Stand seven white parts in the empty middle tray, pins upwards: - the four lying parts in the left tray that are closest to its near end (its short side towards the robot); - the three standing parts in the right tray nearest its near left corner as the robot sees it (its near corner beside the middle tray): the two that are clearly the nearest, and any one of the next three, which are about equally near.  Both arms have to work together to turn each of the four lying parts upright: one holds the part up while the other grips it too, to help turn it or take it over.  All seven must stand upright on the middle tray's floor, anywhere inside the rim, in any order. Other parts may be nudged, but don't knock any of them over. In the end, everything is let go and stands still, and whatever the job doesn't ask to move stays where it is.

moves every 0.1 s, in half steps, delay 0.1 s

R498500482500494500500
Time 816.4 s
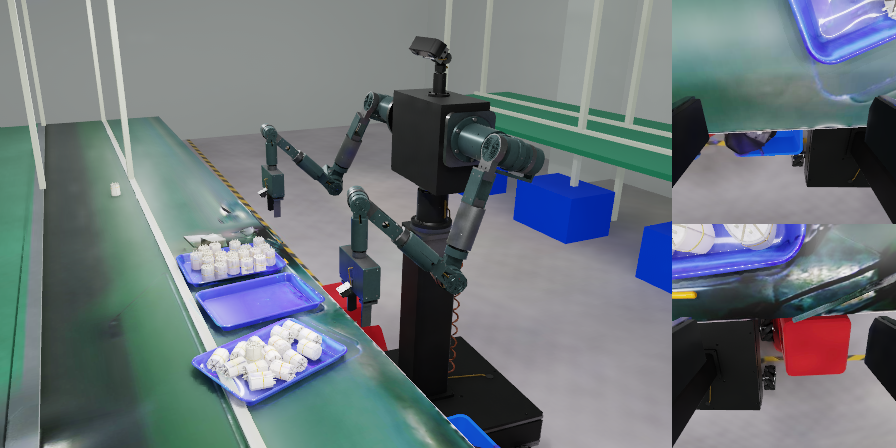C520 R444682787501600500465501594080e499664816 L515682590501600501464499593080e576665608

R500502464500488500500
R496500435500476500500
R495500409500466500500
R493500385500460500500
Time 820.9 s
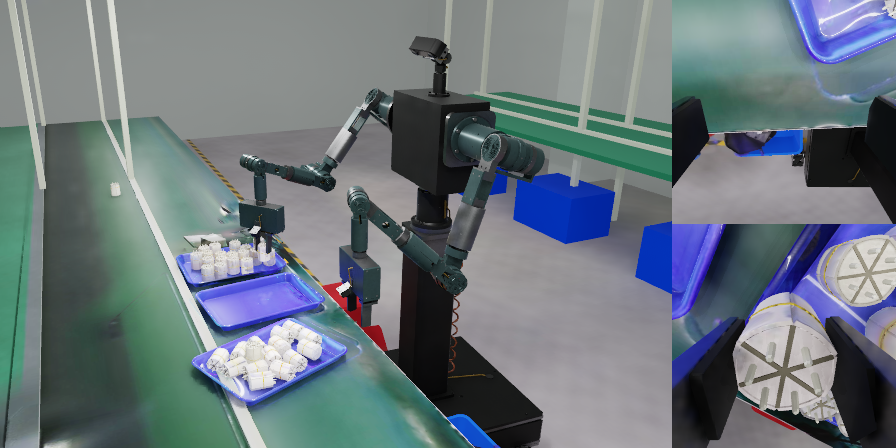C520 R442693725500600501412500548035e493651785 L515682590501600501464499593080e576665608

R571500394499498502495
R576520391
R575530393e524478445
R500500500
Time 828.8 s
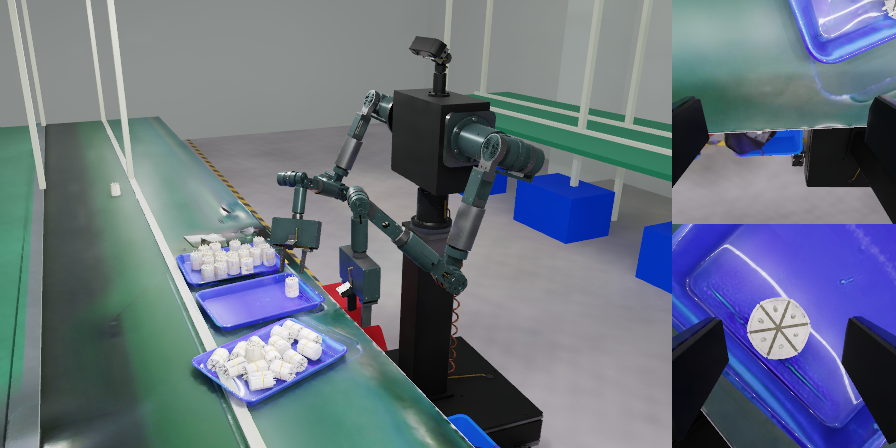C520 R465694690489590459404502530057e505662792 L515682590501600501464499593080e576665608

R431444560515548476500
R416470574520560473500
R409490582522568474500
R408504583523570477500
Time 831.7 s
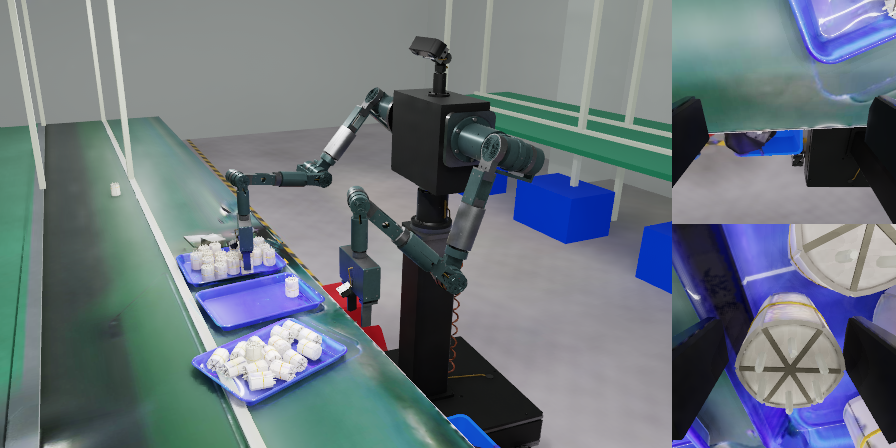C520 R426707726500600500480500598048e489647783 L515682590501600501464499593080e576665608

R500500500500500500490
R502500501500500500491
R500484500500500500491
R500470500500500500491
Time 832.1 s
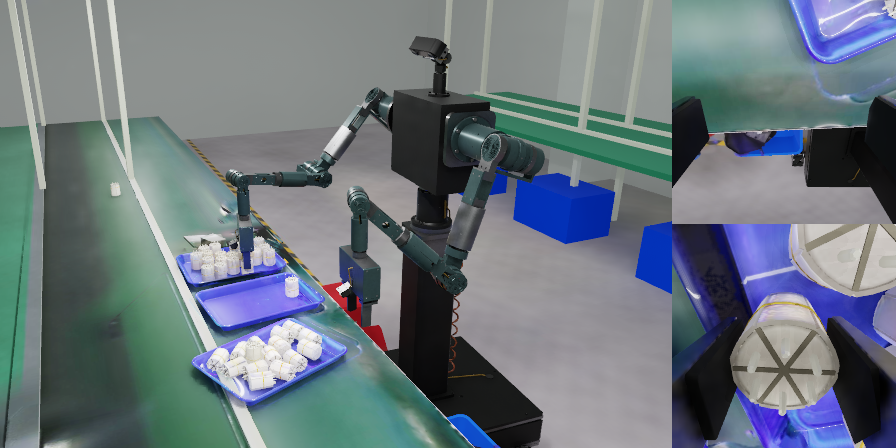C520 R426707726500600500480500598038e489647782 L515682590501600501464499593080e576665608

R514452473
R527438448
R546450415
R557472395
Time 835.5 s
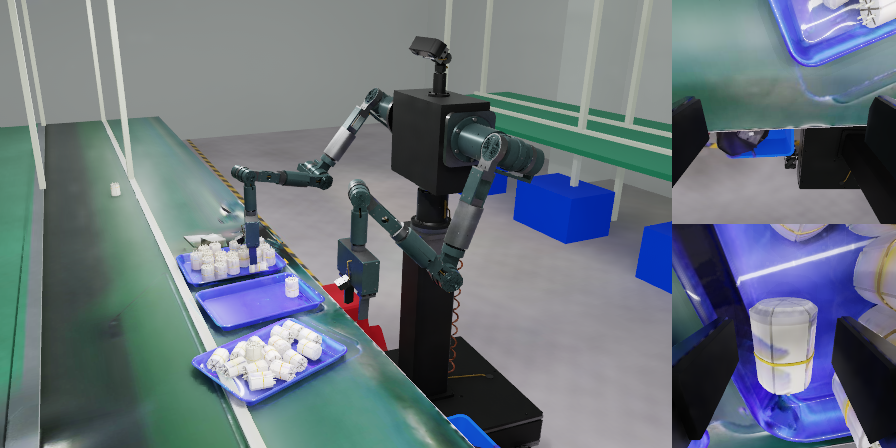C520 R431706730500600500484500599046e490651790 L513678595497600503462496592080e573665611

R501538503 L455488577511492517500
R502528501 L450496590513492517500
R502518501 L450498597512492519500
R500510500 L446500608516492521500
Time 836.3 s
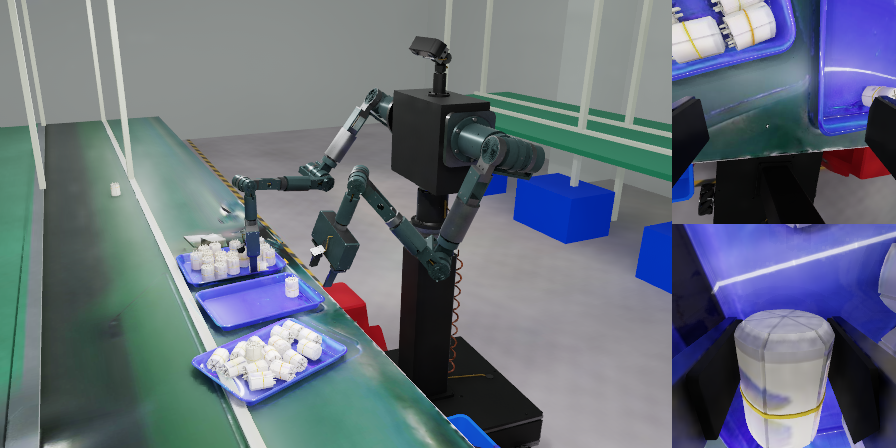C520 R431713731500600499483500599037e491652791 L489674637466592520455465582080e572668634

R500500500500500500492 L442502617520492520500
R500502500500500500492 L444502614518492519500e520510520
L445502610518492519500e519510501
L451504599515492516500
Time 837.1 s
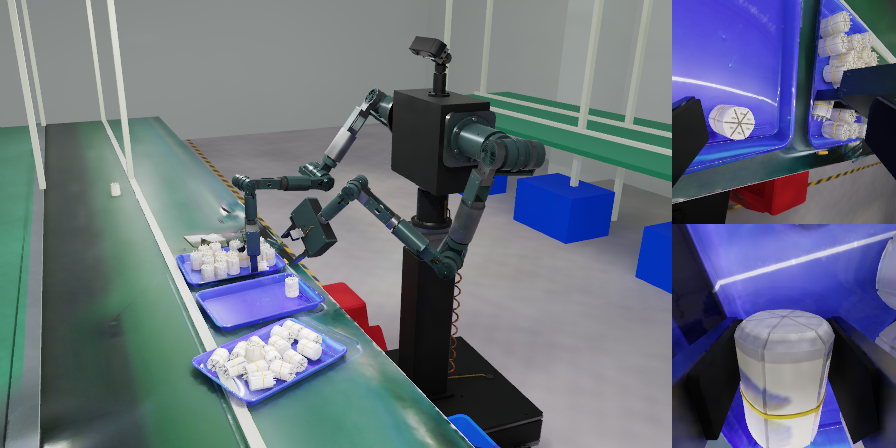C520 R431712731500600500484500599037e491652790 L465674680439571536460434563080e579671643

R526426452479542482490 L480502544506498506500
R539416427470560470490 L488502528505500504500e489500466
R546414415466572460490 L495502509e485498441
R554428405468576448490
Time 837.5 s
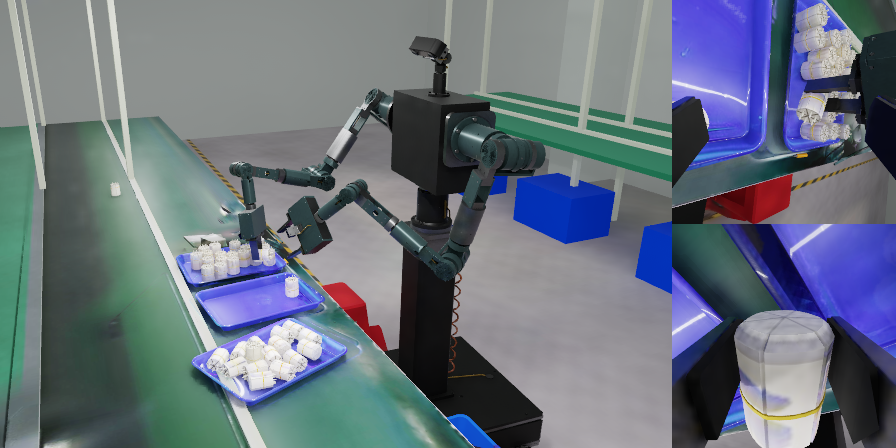C520 R438696719513597480523517596037e493651783 L462674688436566538462429559080e578671640

R556446404471576440490
R551470412477564441490 Le487494453
R547490419481556442490 Le483492441
R533496446489536460490e515506493
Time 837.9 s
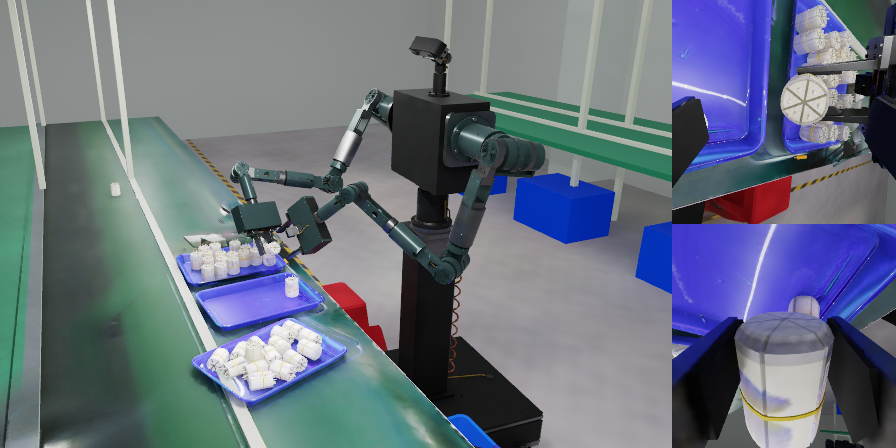C520 R449686700533580449574511566037e500649771 L461674688435566538462429559080e576671633

R523498466493520472490e500508513
R510502489498508487490 Le488492462
Le489492460
hold
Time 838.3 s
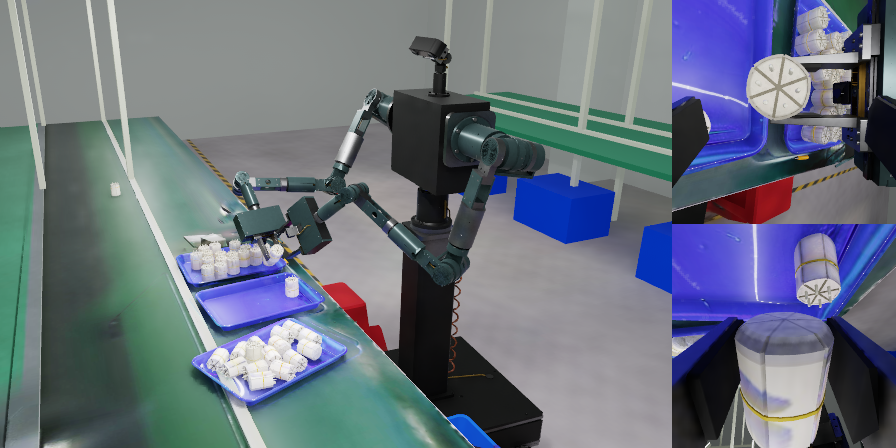C520 R453686693539571441584500555037e502650770 L461674688436566538462429559080e574670629

hold
hold
hold
hold
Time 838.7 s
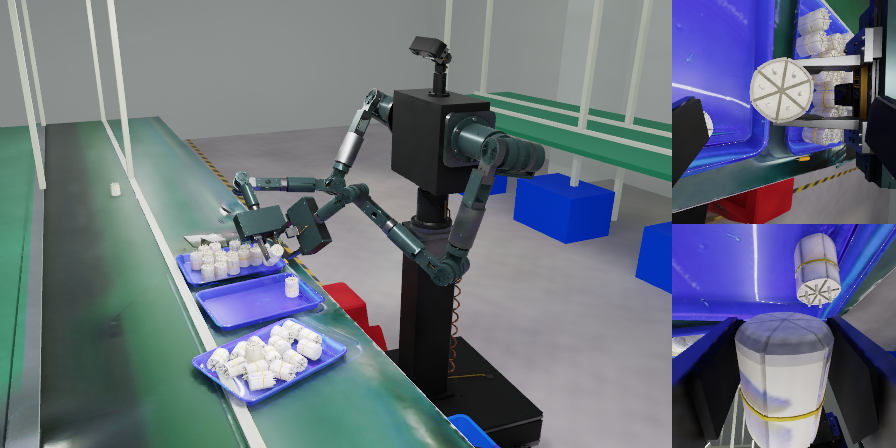C520 R453686693539571441584500555037e502650770 L461674688435566538462429559080e574670627

hold
hold
hold
hold
L492508504500500500477
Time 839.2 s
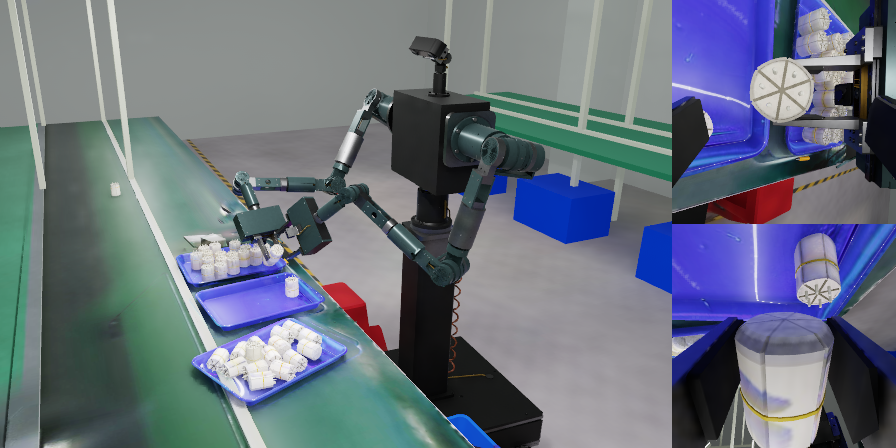C520 R453686693539571441584500555037e502650770 L461674688435566538462429559080e574669627

L484516503500500500477
L476526508500500500492
L470532512e482490485
L475526510e480488480
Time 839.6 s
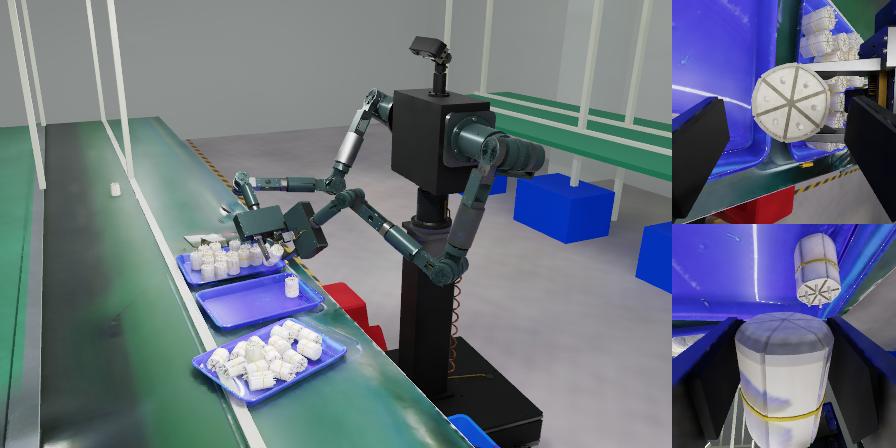C520 R453686693539571441584500555037e502650770 L457678689436566538462429559058e573669627

L480518508
L490512505
L497504501
L500500500500500500470e495496485
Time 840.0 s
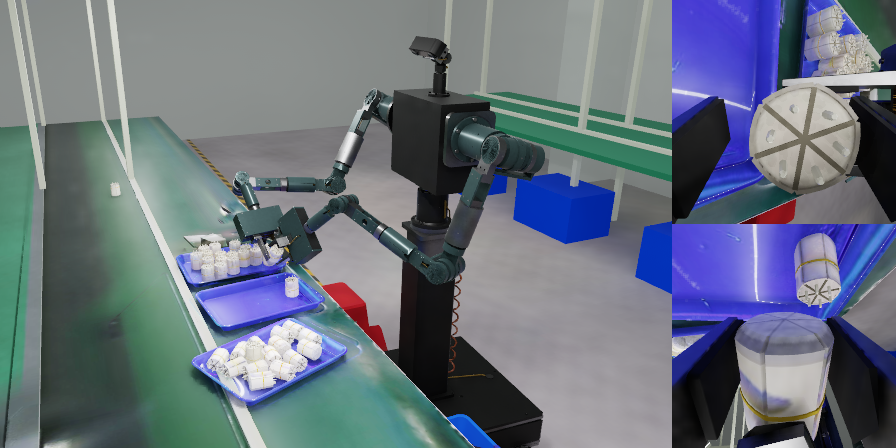C520 R453686693539571441584500555037e502650770 L454683690436567537461430560058e570667625

L500500500500500500470e494494483
L498500499500500500490
L500500500500500500493
L500500500500500500493
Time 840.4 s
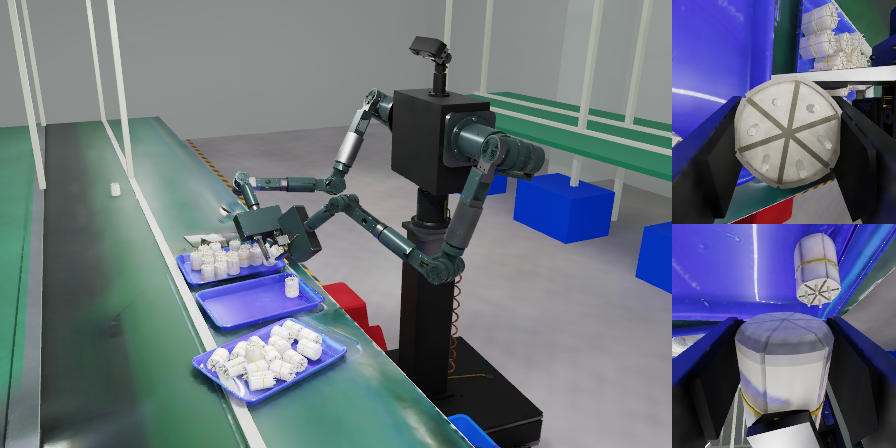C520 R453686693539571441584500555037e502650770 L454682691436566538462429559036e569667624

L500500500500500500493
R500500500500500500521
R499500502500500500521
R495492507500500500507
R492486510e482504527
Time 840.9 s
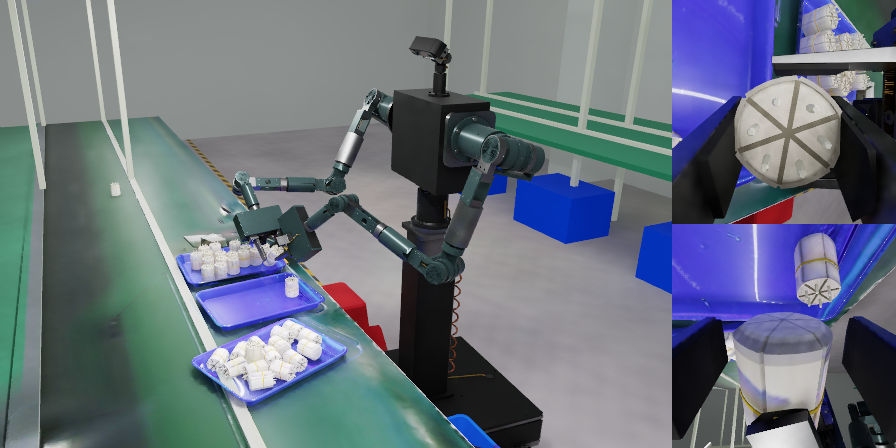C520 R453686694539571441584500554058e501650771 L454682691436566538462429559036e569667623

R481474536504498506500e472506541
R473466563510496512500
R471468592520488527500 L506502479485496488490
R471476615529482538500 L511504457470494476490e446466495
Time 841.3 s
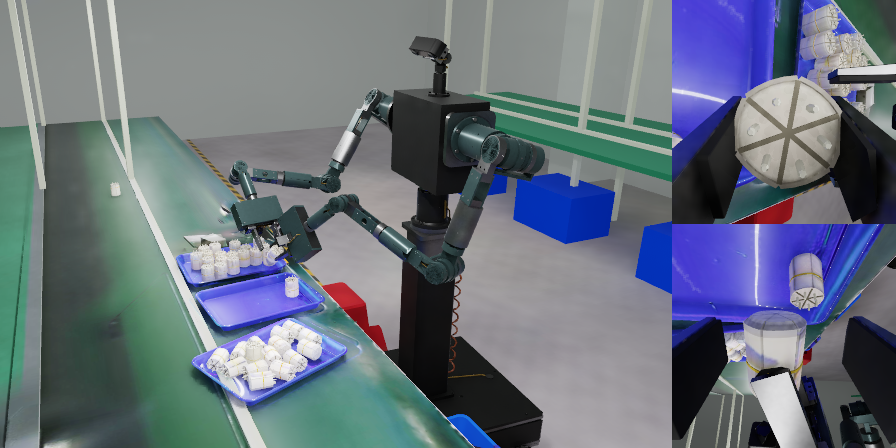C520 R449680703536576446582502557058e497651777 L454683689437569536459432561036e567666624

R473502626537476543500 L514520443458492470490e431452503
R478526630545472546500 L518540428448488462490
R481546627546472542500 L518552428448488462490
R485556616542472537500 L515558431449490464490
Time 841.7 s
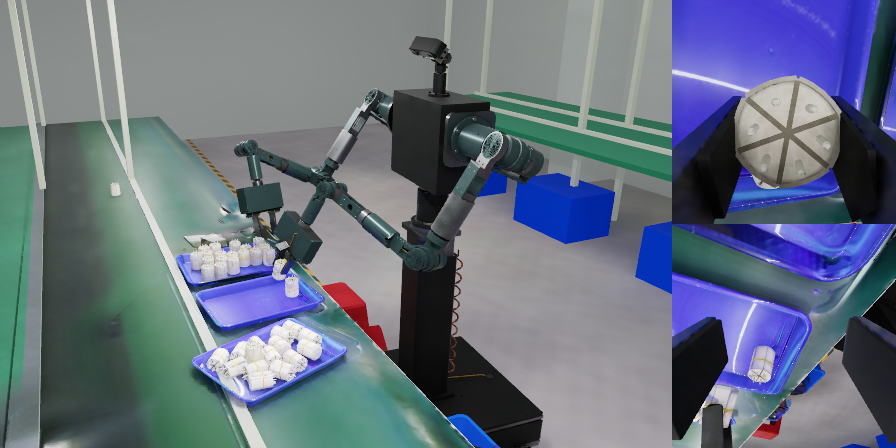C520 R444681730515596476568508573058e492654791 L459690675457590504441468574036e555657625

R489560588533480525500 L513550447461492473490
R493558559524486515500 L506534466475494482490
R498542529511492506500 L504518484486498491490
R502526507
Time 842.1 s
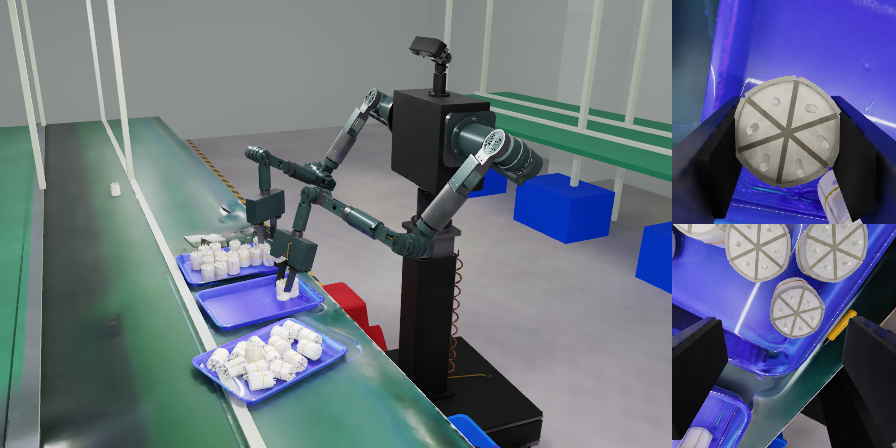C520 R442693746500600499556501583058e492658804 L461700665475594479434499575036e547650630

R501512503
R501504503
hold
hold
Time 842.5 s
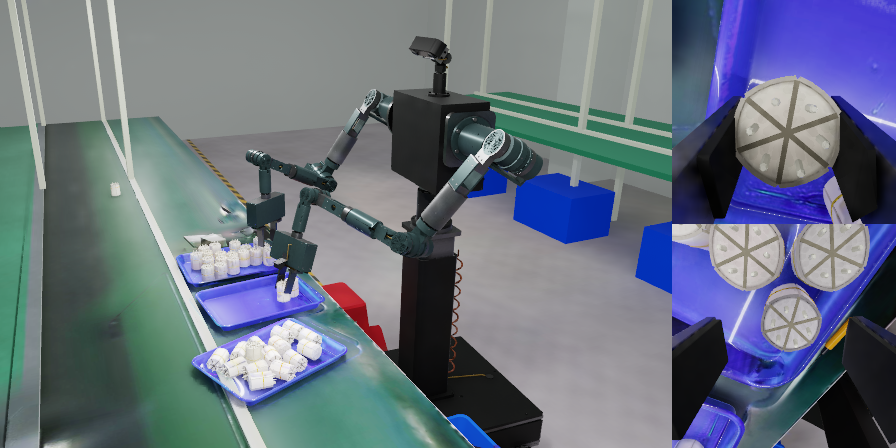C520 R442695747500600500556500583058e494659805 L462701665475594477434500575036e546649630

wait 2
R502514501 L500508500
R503526503 L500516500
R505542504 L500526500
R503554503 L500534500
R503546503 L503530499
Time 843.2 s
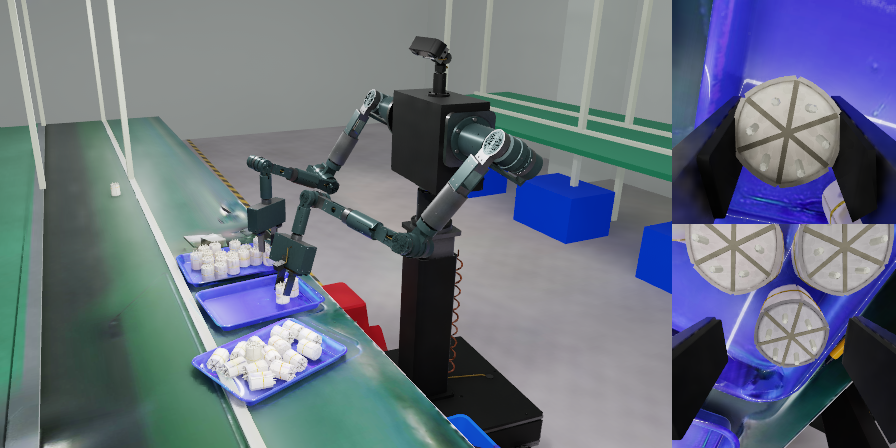C520 R442704747500600499556501583058e496661806 L461705665474594478434500575036e547650631

R504534501 L503524499
R502518501 L500514500e509510512
R502506501 L500506500e509508512
R500502500502500501471 L501502503503500499522
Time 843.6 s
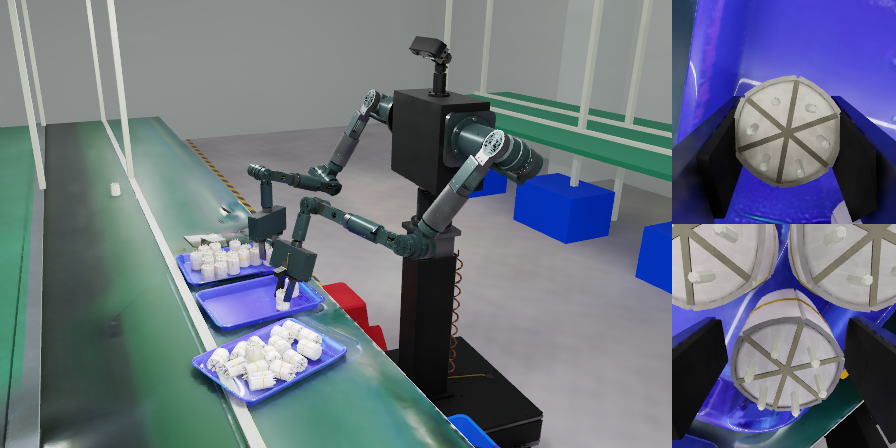C520 R443708748500600499556501583058e498662807 L461708665474594477434500575036e548651631

R500502500500500500471 L502502501502500501522
R500500500500500500490 L502492501500500500508
R500500500500500500492 L500482500
R500500500500500500492 L498456499
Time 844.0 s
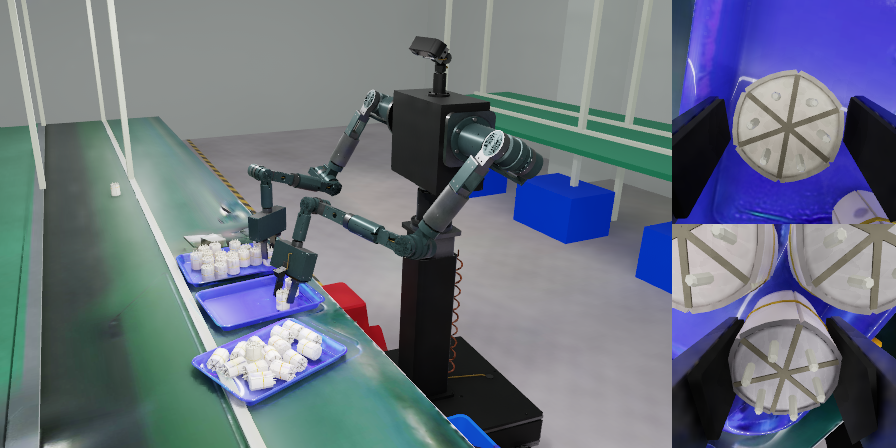C520 R443708748500600500556500583037e498662807 L461708665475594477434500575057e548651632

R500500500500500500492 L501436498
L508432477498520493500
L516434457497540484500
R502486494 L526454422496560477500
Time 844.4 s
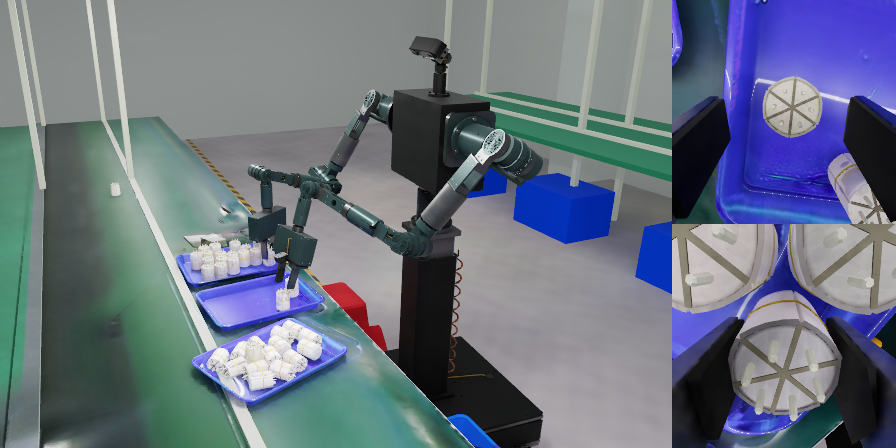C520 R443708748500600500556500583037e498662807 L463695663477595480444504582057e546649628

R504470489 L534478402497576473500
R514450456 L539492387500586472500
R525438426 L544502380501594473500
R533448397 L542514379504590476500e541490400
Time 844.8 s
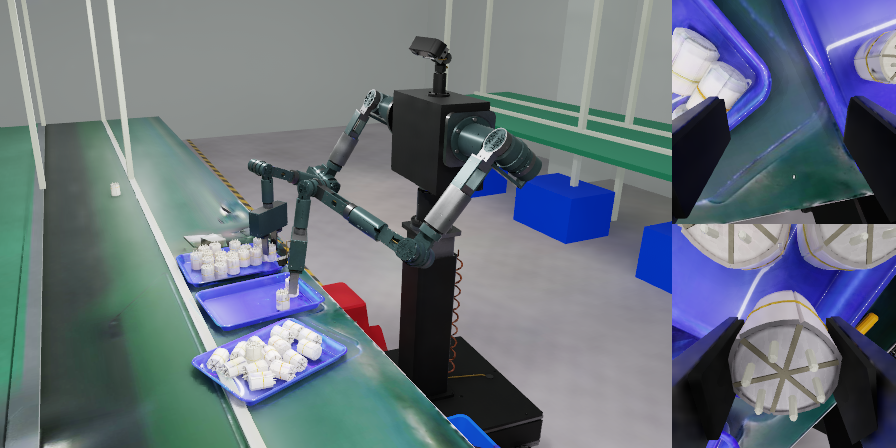C520 R445701742500600500556500583037e496660802 L472691642488599490504510599057e548645607

R539466382 L540524385506586479500e543490416
R544494380e522476406 L535532410507568486500
R545514378e527476410 L527536427506552489500
R540520395 L516532457502528494500
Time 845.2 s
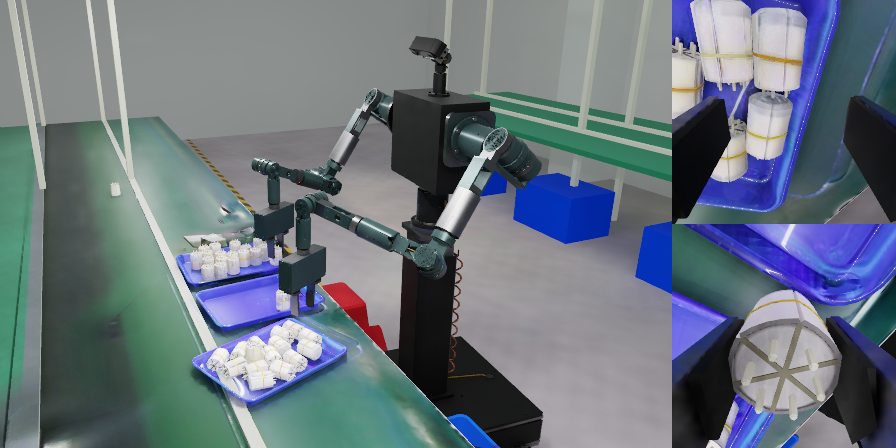C520 R453697718500600500556500583037e498655784 L479696622499600499561501580057e556642589

R534518412 L506526483501508498500
R522512446 L503518492
R511506476 L501508498
R501500492e486492503
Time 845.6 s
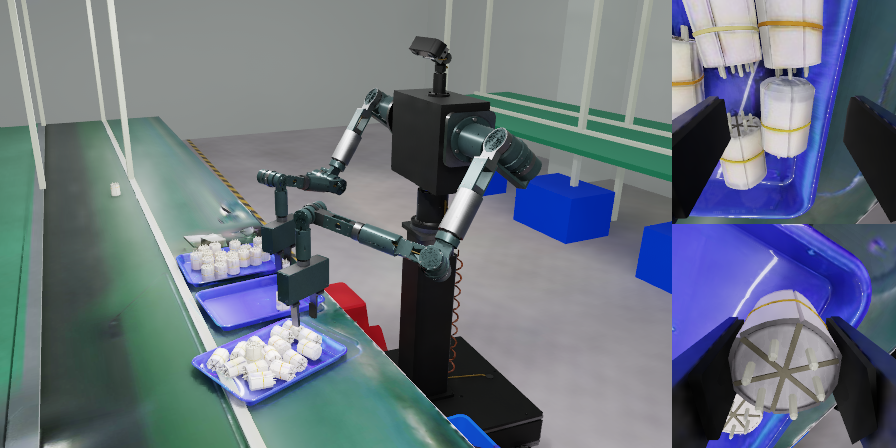C520 R459701703500600500555500583037e501651773 L480700617500600500567500574057e558642586

Re485494507
hold
hold
hold
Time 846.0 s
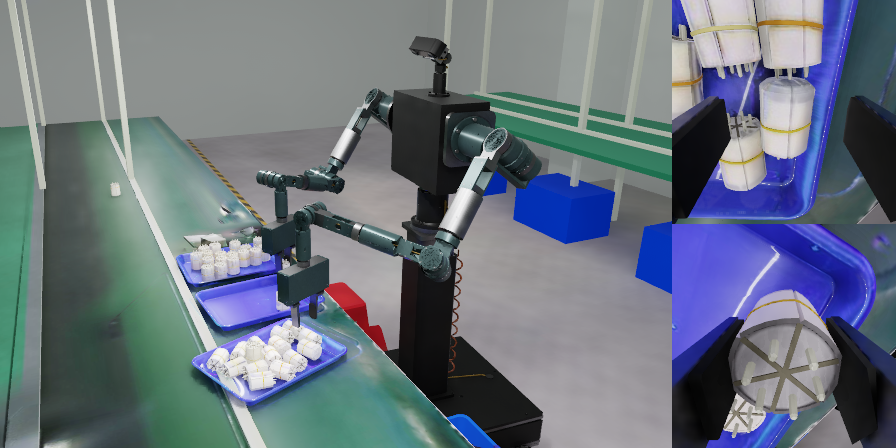C520 R459700702500600500556500583037e500650774 L480700617500600500567500574057e558642586

hold
hold
R500508500 L503506497500502500488
R500518500 L504512495500506500488
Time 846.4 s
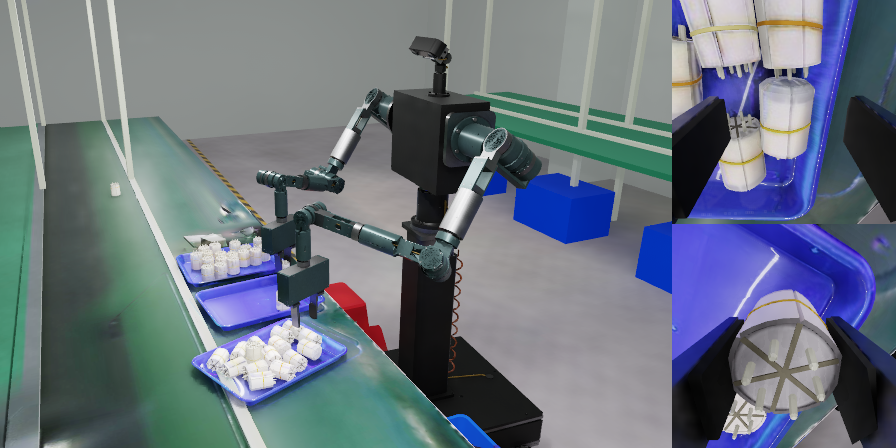C520 R459701702500600500556500583037e500650774 L480701617500600500567500574054e558642586

R502528501 L505520493500506500495
R502534501 L504526495500506500500
R502530501e489500513 L500532494
R501522503e484496513 L496536492
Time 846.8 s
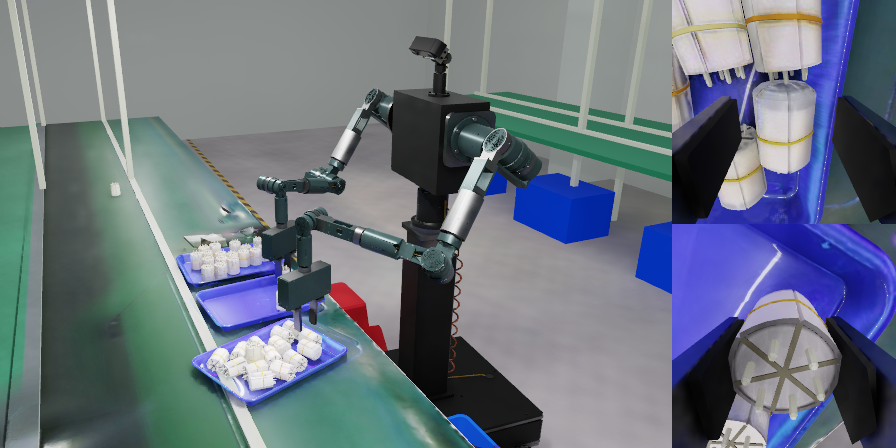C520 R459706702500600499556501583037e500651774 L480705617500600501570499571046e559643586

R497512503 L496532494
L496528494
R500502500500500500521 L497522497
R500502500500500500521 L500516500e504512512
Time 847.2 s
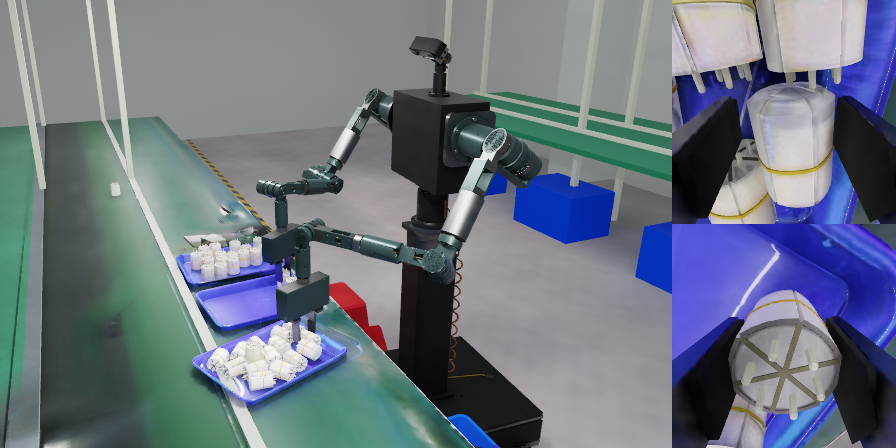C520 R459708702500600499556500583043e499651776 L480712614500600501570500571046e560644586

R500492500500500500508e485492507 L502508501e503512510
R500482500e480488508 L502504501
R497456501 L500502500500500500482
R500436500 L500502500500500500482
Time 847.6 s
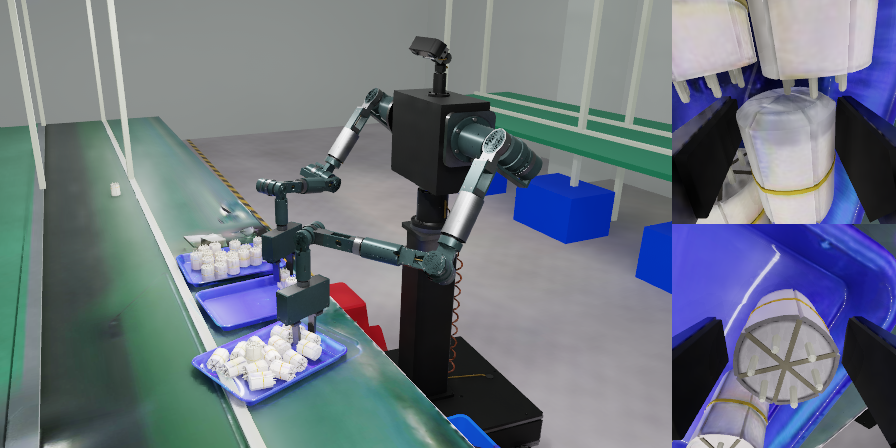C520 R459706702500600500556500583057e496649777 L480713615500600500571500571043e560646588

R499420491492496504500 L500500500500500500489
R502410488487492506500 L500500500500500500489
R504408482482486508500 L500502500500500500489
R506414477476482513500
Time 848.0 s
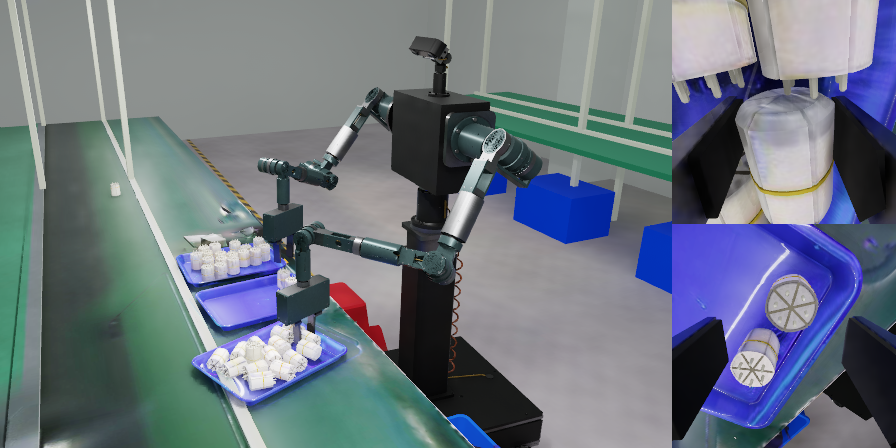C520 R460688700497600493552507585057e494648778 L480713615500600500571500571040e560646588

R508434473471480515500
R508452471468476518500e495522543
R512478472467474520500e505534557 L500484500
R512496472466476524500 L500468500
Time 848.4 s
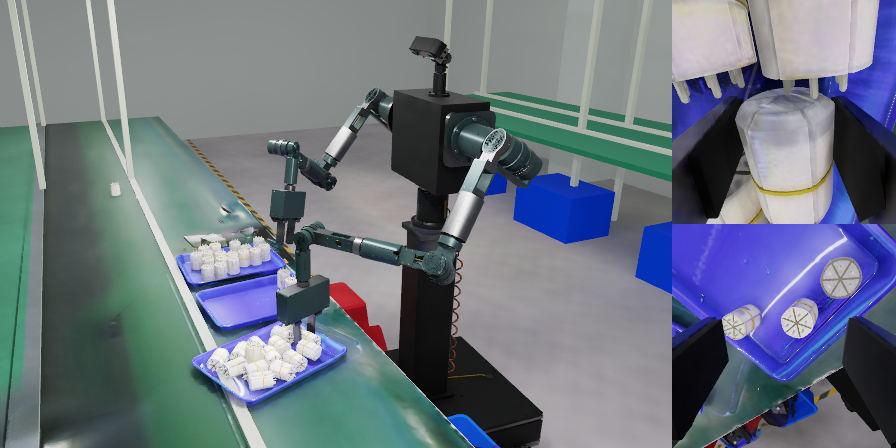C520 R462674693487593466531537588057e494652786 L480713615501600500571499571040e560645588

R514506473468478524500 L497444503502494501490
R514504473470478525500 L495426507502490501490
R513504475472480524500 L492416523508474501490
R513506477477482523500 L488414534514460503490
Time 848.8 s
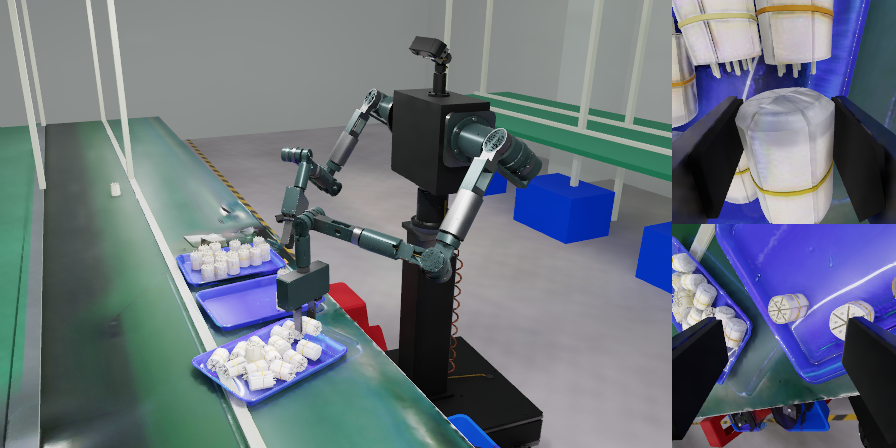C520 R464673686478578441508561579057e499660798 L480699616501600503562497578040e558644588

R511506483482486521500 L485430546517446500490
R511504487483488517500 L483446558523434496490e482520549
R507504492490494509500 L481470570527424491490e487530565
R503506497497498503500 L480492573530416488490
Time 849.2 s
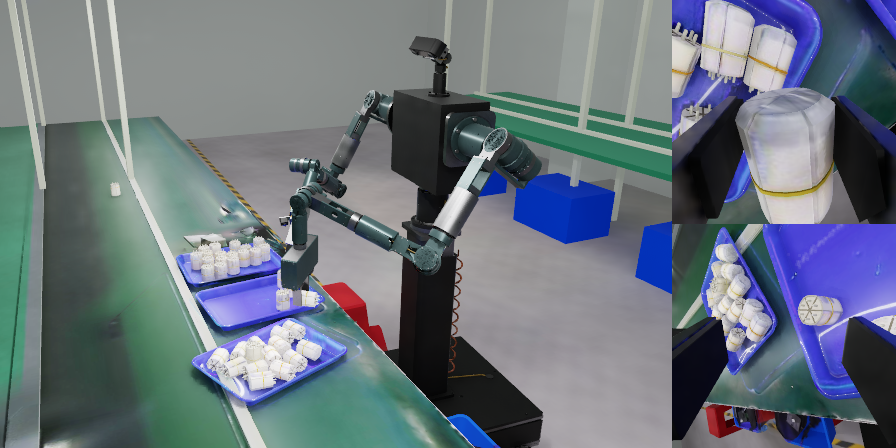C520 R466674682474568431493570571057e502664806 L477687626499599516526485595040e555645594

L479500580532412482490
L480500584534410476490
L481498587535410468490
L482498585537412462490
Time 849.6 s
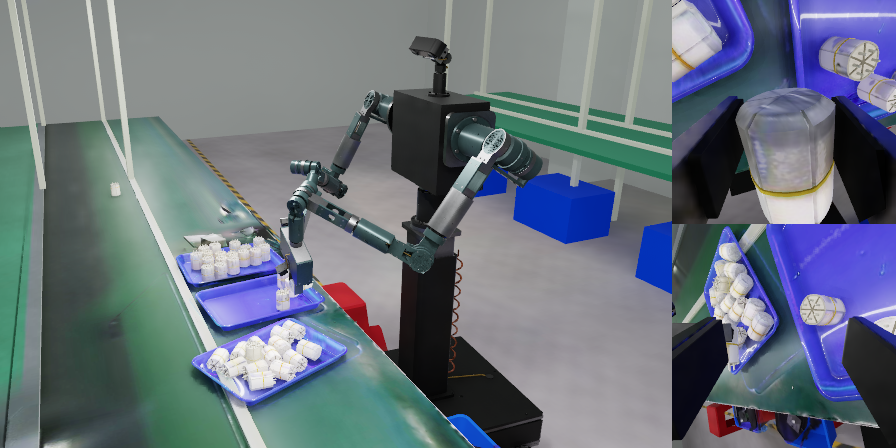C520 R466674682474566430492571570057e503665807 L473686643496593538456464583040e554652610

L480498584536418460490
L481500580535422457490
L481498574533432457490e501506532
Re489494507 L485498565532440459490e502504513
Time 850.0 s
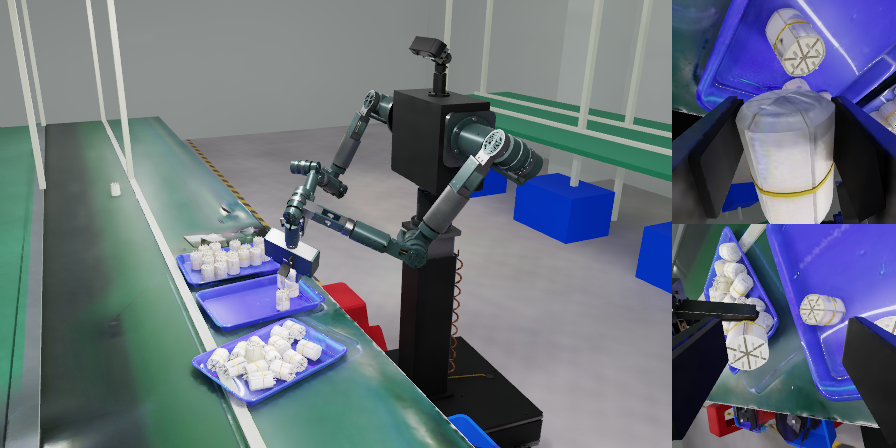C520 R466674682474566430492571570057e503665807 L468686661494581558409472530040e553655625

Re486494508 L489498549524452464490
L491500543521460467490
L492498533515474478490e502502494
L495500519509486486490e502500471
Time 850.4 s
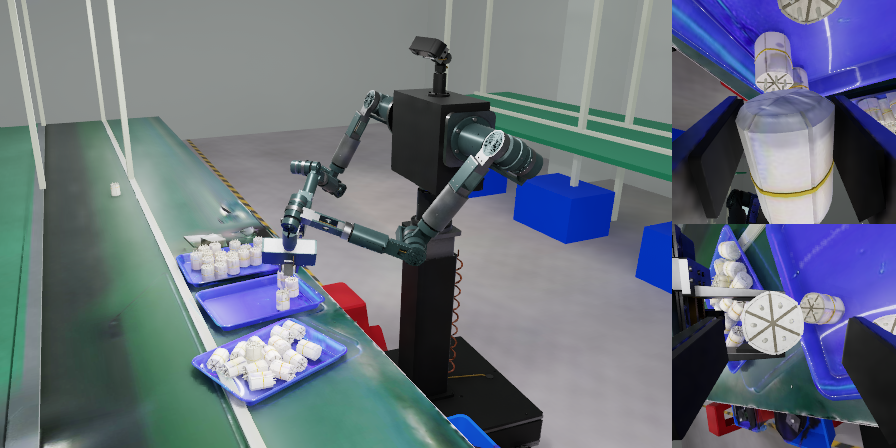C520 R466674682474566430492571570057e502664808 L466685672492572569400495493040e553655629

L499504502502494494490
hold
hold
hold
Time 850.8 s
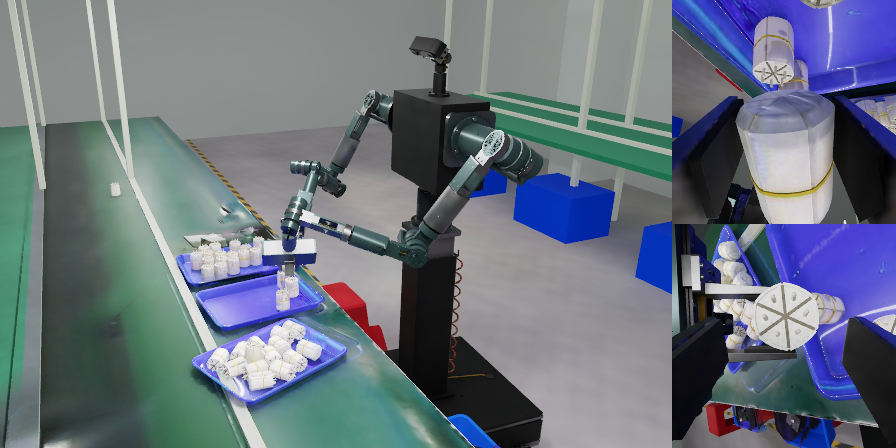C520 R466674682474566430492571570057e502664807 L465686673492570571401500488040e554655626

hold
R496506492501496496500
R492514486503490492500
R489520479503492492500
R489526472504494495500
R494522475
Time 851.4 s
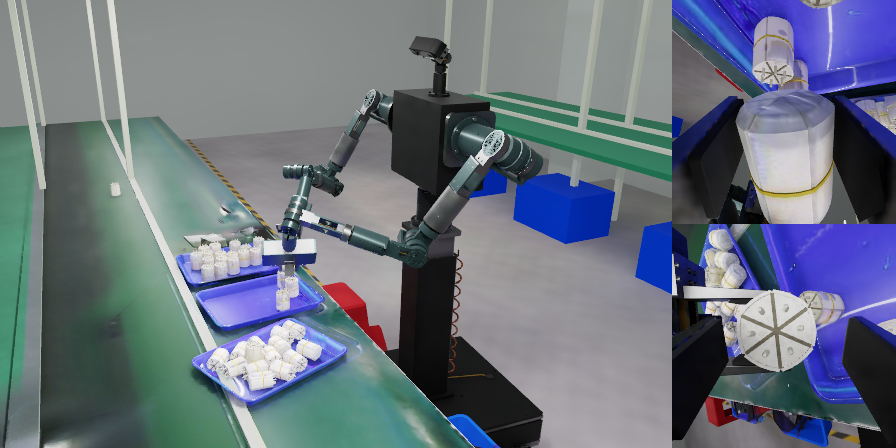C520 R464678679481569430492570571057e500662806 L465686673492570571401500488039e554655626

R494516481
R498508489
R501504496
R501500498498500499471
